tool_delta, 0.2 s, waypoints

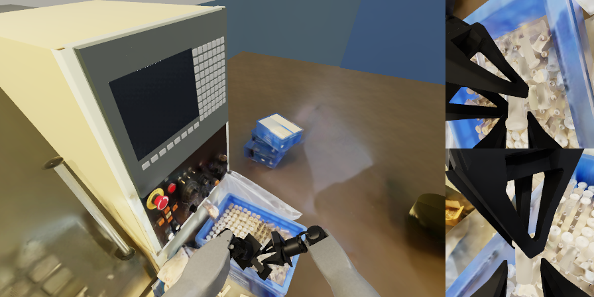R 131 851 364, -87 49 -9, -6 7 100, 30. L 105 835 364, 50 84 19, -64 51 -57, 19. Base. Camera 1049, -2 65 76, 100 3 0

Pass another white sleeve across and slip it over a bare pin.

R501507469497499503502 L499498489498499499494 B500500500
